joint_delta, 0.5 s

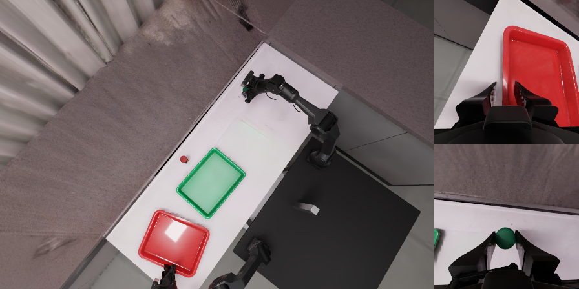R joints -5 115 -109 7 58 -11, 518 -307 210, 53 6 -85, 11 -99 -1, 37. L joints 62 128 -90 -44 55 67, 313 647 49, 55 -8 -83, 27 -93 27, 35. Camera 347 167 1273, 11 -15 -98, -80 -60 0

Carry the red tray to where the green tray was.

R500500500500500500463 L485526497489491506496
